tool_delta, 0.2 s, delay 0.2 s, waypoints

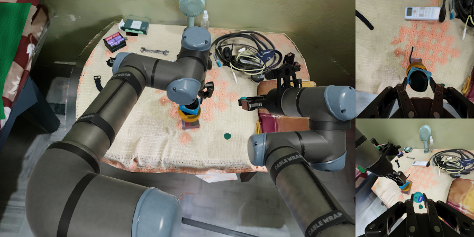R 214 746 438, -48 75 45, 86 31 41, 31. L 46 832 487, 0 100 0, 100 0 7, 68. Camera 948, 0 89 45, 100 0 0

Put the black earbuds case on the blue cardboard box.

R500499499500499500469 L490489430500500501499
